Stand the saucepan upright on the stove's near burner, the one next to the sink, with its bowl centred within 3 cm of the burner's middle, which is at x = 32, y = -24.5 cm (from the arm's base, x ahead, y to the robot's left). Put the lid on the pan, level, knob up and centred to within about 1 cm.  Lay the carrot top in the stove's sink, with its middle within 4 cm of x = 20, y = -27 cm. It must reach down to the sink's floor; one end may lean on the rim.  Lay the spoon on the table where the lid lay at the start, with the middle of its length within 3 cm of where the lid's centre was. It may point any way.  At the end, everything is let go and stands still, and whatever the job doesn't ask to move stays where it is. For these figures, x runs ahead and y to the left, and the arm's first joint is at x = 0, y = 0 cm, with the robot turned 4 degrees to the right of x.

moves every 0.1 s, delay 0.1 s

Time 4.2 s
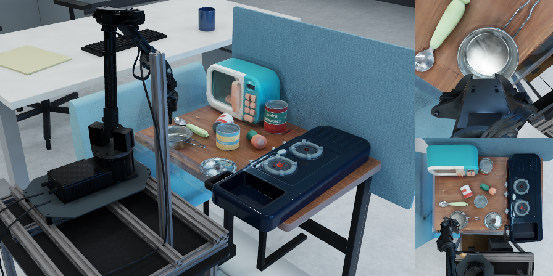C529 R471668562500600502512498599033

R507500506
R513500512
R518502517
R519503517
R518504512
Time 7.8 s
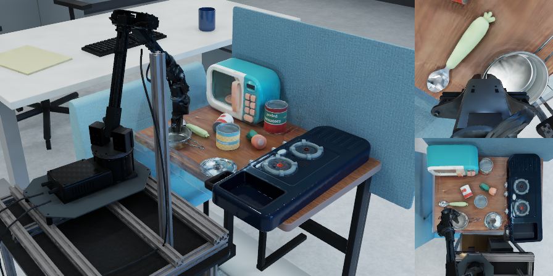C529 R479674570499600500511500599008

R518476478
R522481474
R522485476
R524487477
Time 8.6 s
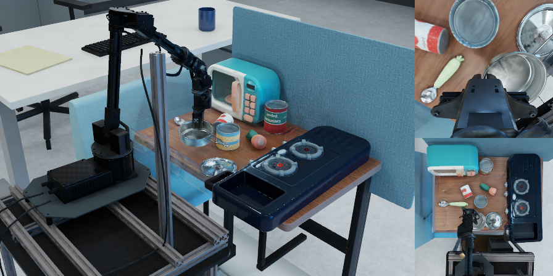C529 R496663553500600500509500600008

R530490477
R531490478
R531492477
R531493477
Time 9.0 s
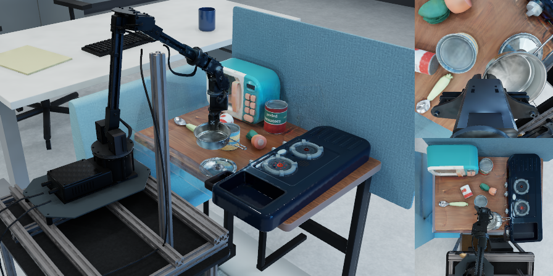C529 R507659545501600501509499600008

R532494478
R531496477
R530497477
R531497478
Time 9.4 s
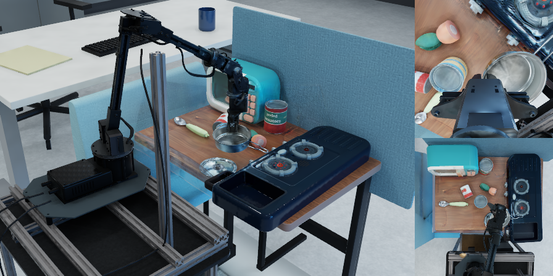C529 R519657536502600501510499600008

R532498478
R532499478
R532500479
R531501481
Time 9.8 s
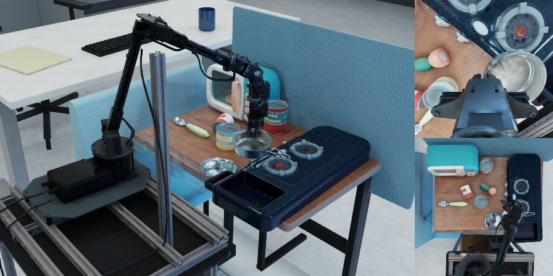C529 R532656528502600500510499599008

R528502483
R518502489
R515504494
R514506497
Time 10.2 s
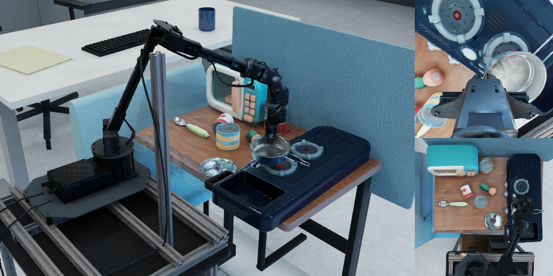C529 R541657523502600500511500599008

R514507497
R510506497
R508504497
R505501498
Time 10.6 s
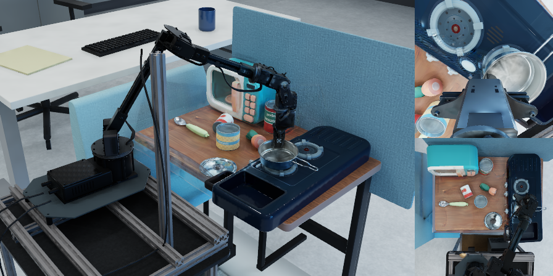C529 R546660522502600500511500599008

R503503499
R501505500
R501506500
R500508499
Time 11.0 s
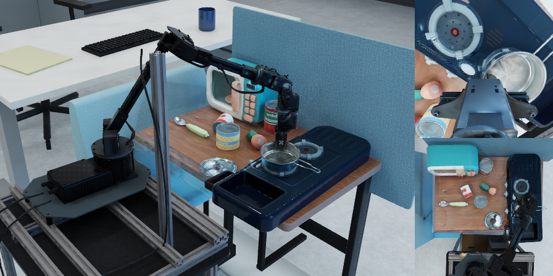C529 R547660521502600500511500599008

R499507500
R499506500
R500506500
R500505500
R500505499
R500505499
R501504500
R501503500
R500502500
R499502500
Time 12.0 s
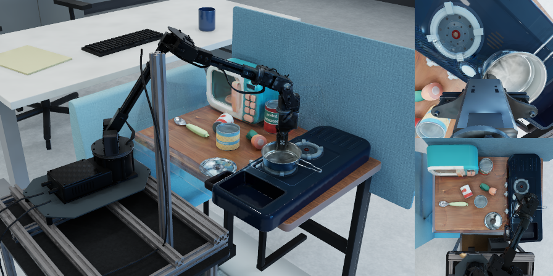C529 R548660522503600500511499599008

hold
R499501500500500501516
R499501500500500501516
R499501500500500501512
R501493500
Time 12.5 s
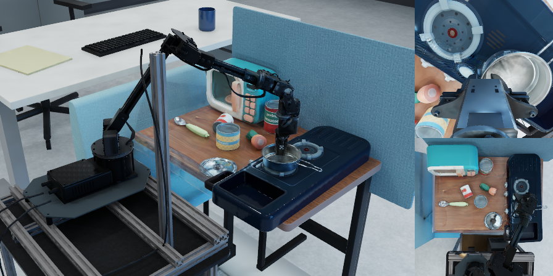C529 R547664522500600500511500599021

R501493500
R501495500
R500497500
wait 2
R501498500
hold
R500491500500500499509
R500485500500500499509
R500480500500500500505
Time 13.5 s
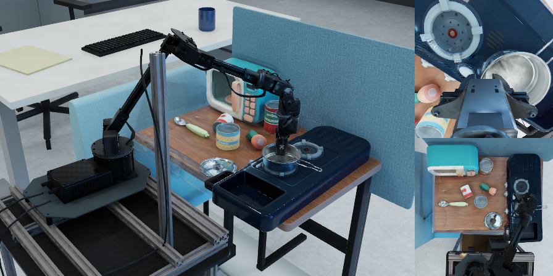C529 R547662521500600500511500599027

R500481500
R489485502
R477489503
R468498503
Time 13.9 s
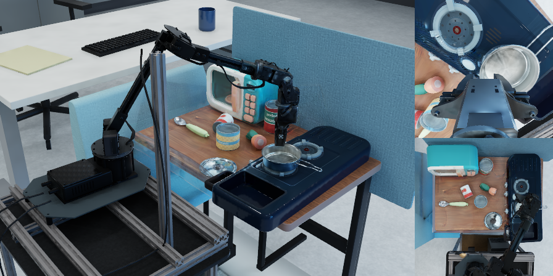C529 R545656521500600500511500599030

R465506505
R469508506
R469509508
R467512508
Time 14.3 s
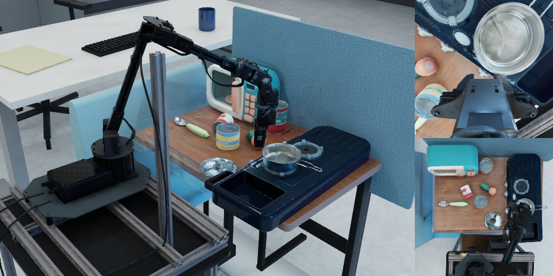C529 R533658521500600500512500599030

R466513507
R467515507
R468517507
R470516506
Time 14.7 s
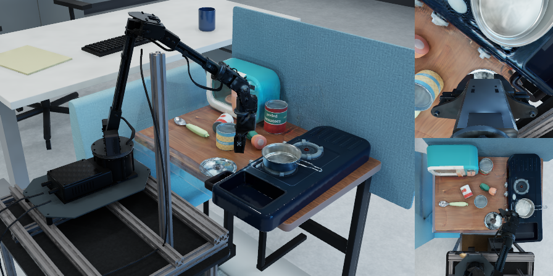C529 R520663523500600501512499599030

R483509505
R487508504
R487511504
R485512504
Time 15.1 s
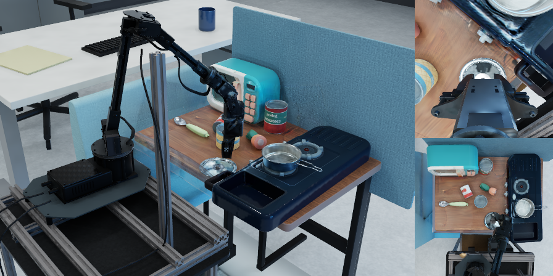C529 R513668524500600501512499599030

R488510504
R491507503
R493507502
R495507503
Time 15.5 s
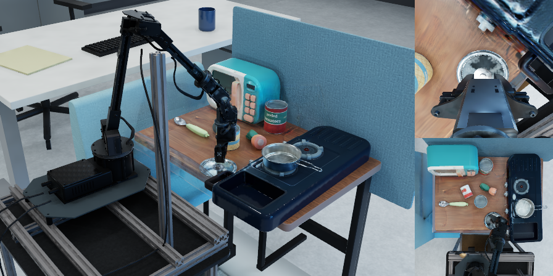C529 R510671525500600500512500599030

R494508502
R494509502
R494509502
R496507502
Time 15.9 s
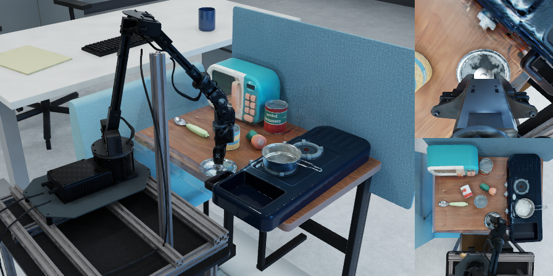C529 R509672525502600501511499599030

R496505502
R496504502
R497504502
R497504502
R497503501
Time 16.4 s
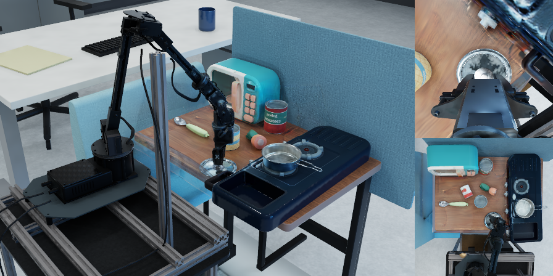C529 R509673525502600501511498599030

R498502501
R498502500
hold
hold
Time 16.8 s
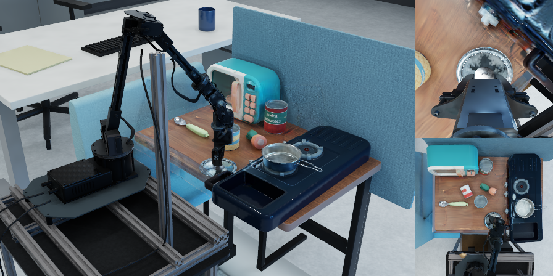C529 R508674525501600501511499599030

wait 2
R501503500
R500505500
R499507500
R499507500
R499507500
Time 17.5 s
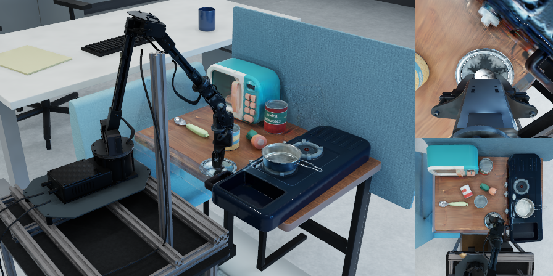C529 R508676526502600501511499599030

R500507500
R500507500
R500507500
R500500500
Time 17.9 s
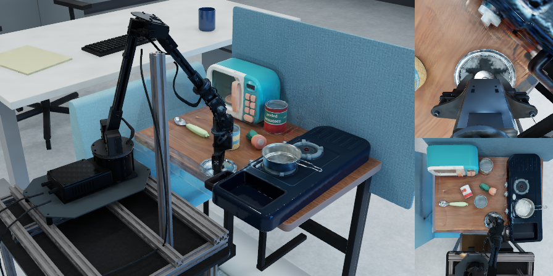C529 R508677526502600501511499599030

R500500500
R499501500
R499500500
R499499499
R499498500
R499498499
R500498499
R500498499500500500471
R500498500500500500471
R500498499500500500483
R500499499500500500489
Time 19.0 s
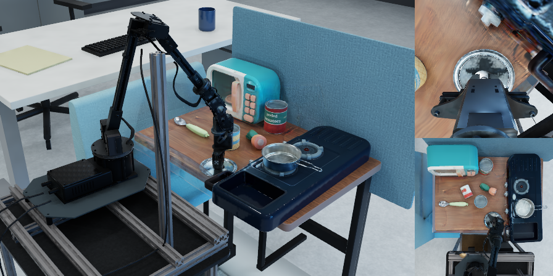C529 R508677526502600501511499599012

R501499500500500500489
R500499499500500500489
R500490499
R500481500
R503472499
R507466498
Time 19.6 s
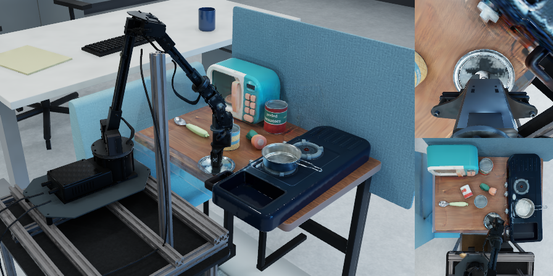C529 R507674525499600501511499599012

R515461494
R526457490
R540460485500501497490
R546465480500501497490
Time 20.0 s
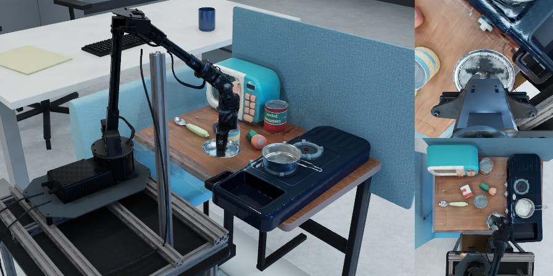C529 R512660524498600501510500599012

R544477481
R539488481
R535494482
R536497482
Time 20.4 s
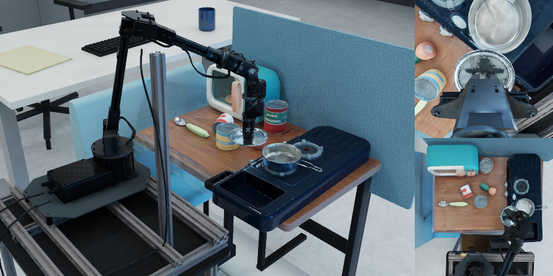C529 R528650518501600502510498599012

R534501482
R531503483
R520502488
R515507490
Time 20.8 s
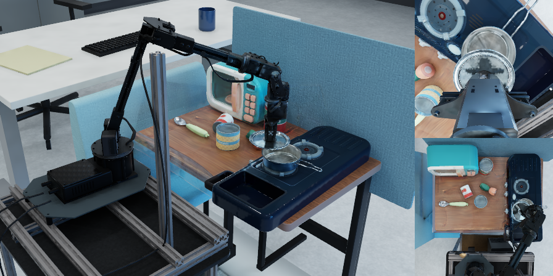C529 R540650513502600501511498599012

R512510492
R513510492
R510509492
R509506493
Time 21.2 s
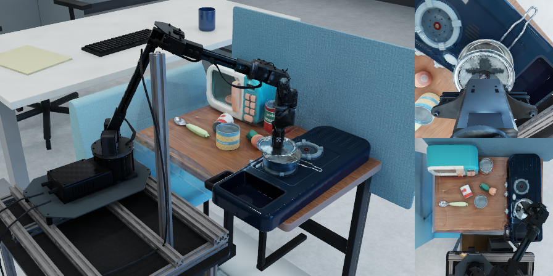C529 R544653512500600501511499599012

R507503494
R505504495
R503506496
R502507496
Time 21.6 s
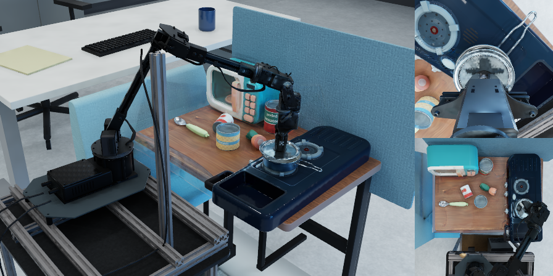C529 R545655511500600501511499599012

R502508496
R502506497
R502503496
R501501496
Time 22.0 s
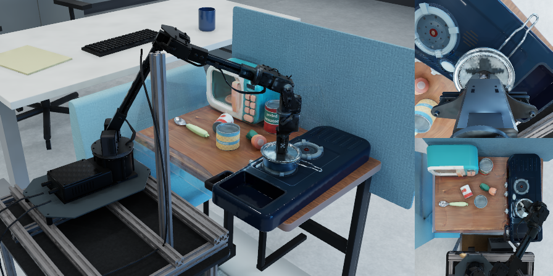C529 R546656511501600501511499599012

R502501496
R502501497
R502500496
R501501497
R501500498
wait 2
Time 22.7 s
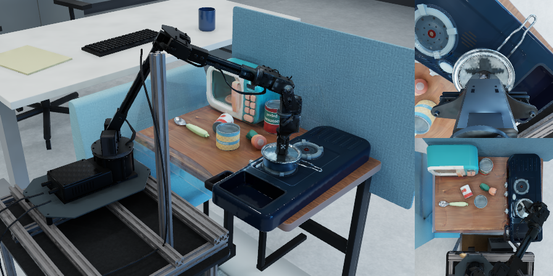C529 R546657510501600501511499599012

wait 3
R500500500500500500514
R500500500500500500509
R500500500500500500507
hold
hold
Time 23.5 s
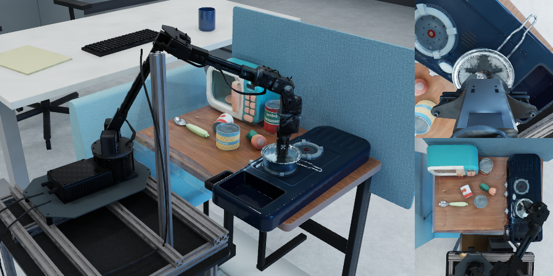C529 R546657510501600501511499599021

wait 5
R500493500500500500520
R500486500500500500520
R494481508500504500511
R487479516500509500500
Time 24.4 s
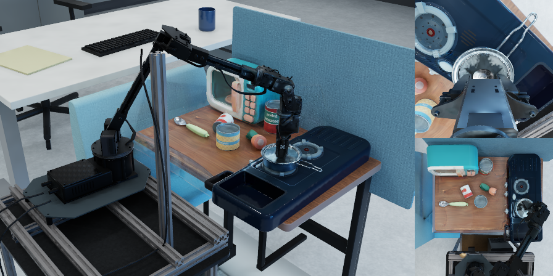C529 R546656510500600501513499599039

R481483525500509499500
R476490532500506499500
R477495531500504500500
R478496531500504499500
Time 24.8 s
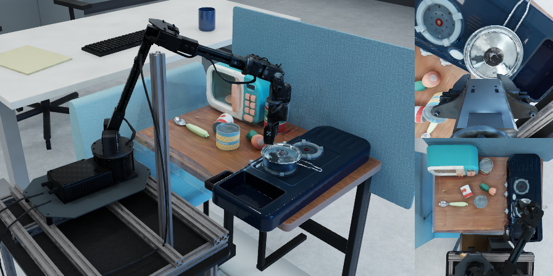C529 R539652518499600501526499597040

R478497531500506499500
R476499532500505499500
R475501534500504499500
R475501533500505499500
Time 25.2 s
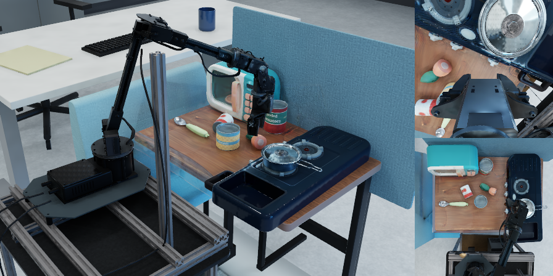C529 R531652528499600501536499593040

R476501532500505499500
R476502532500504499500
R474504532500505500500
R475504532500504500500
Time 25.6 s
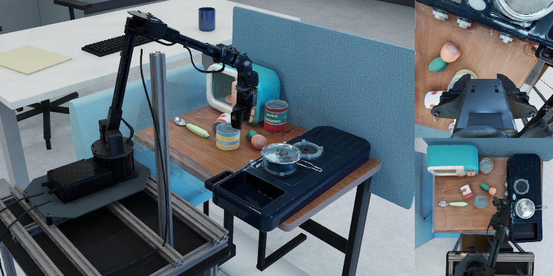C529 R522653540499600501545499589040

R475505531500504499500
R475506532501505499500
R474506530500504499500
R474507530500504500500
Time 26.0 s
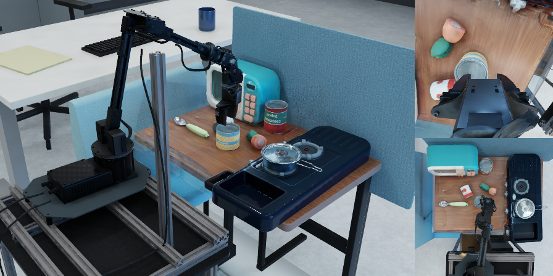C529 R513656551499600501554499584040

R474509531500505500500
R475510530500505500500
R475513529500504500500
R475515528500505500500
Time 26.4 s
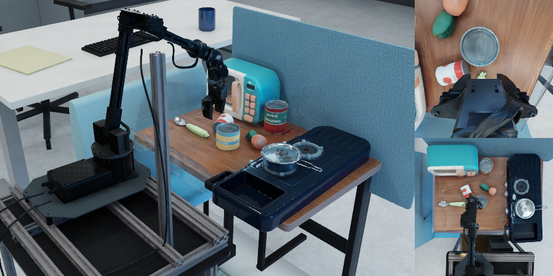C529 R505658563501600503562497578040

R476516525499504501500
R484510516
R489510512500502500500
R490511512500505499500
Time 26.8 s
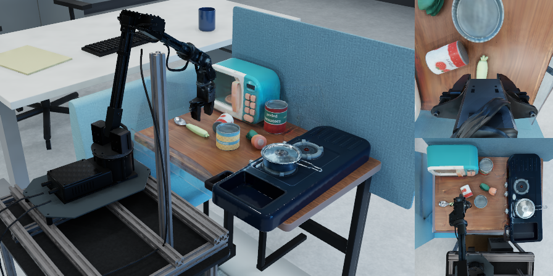C529 R497663570500600502567498574040

R488511512500504500500
R490509511500502500500
R493507508
R495507506499502500500
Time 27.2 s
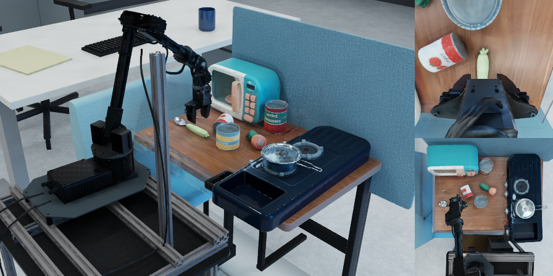C529 R494667573499600502571499570040

R496507505500504500500
R496507505500503499500
R497507505500503499500
R496508504500503500500
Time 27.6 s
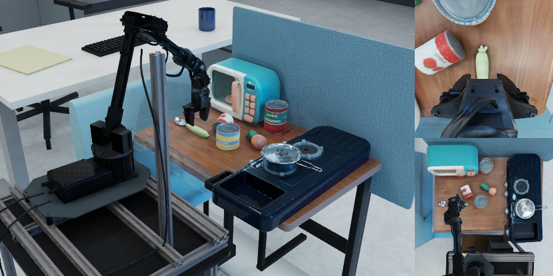C529 R493670574499600502575499566040

R497506503
R498503503
R497501503
R498500503
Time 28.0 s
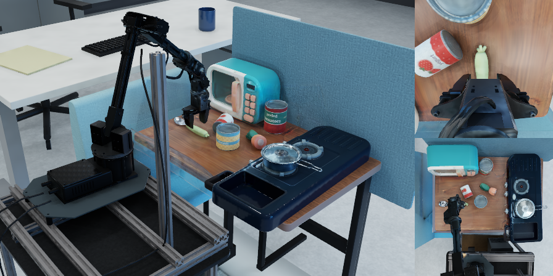C529 R493672574499600501577500564040

R498500503
R498500502
R498500502
hold
hold
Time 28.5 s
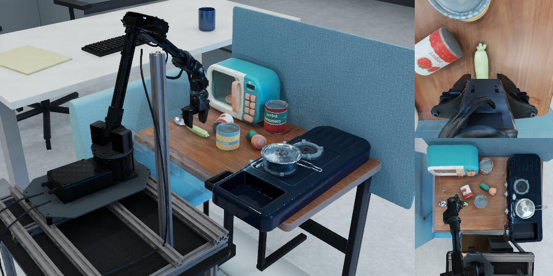C529 R492672575499600502576499564040

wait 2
R500505499
R500509499
R500510498500501500500
R499506498
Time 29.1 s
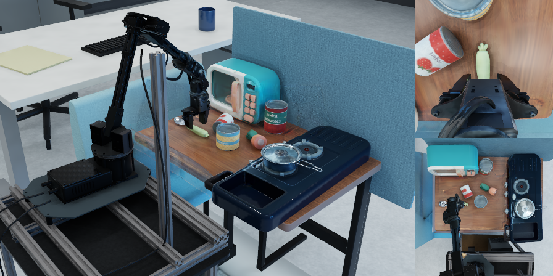C529 R493673575500600503577498564040

R499506498
R499507499
R499509498
R499509498
